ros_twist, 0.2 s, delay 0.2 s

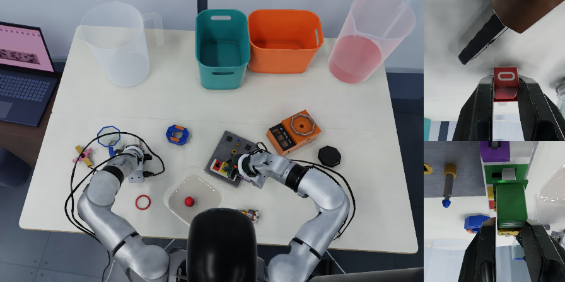R 314 -20 77, 24 55 -80, -92 40 1, 19. L 375 266 15, 55 8 -83, -13 99 0, 17. Camera -16 21 990, 41 1 -91, 5 -100 1

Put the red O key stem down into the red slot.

right_twist: {linear: {x: -0.014, y: -0.024, z: 0.053}, angular: {x: 0.00, y: 0.03, z: 0.00}}
right_gripper: {position: 0.031}
left_twist: {linear: {x: -0.033, y: -0.067, z: 0.037}, angular: {x: -0.38, y: 0.37, z: 0.36}}
left_gripper: {position: 0.000}
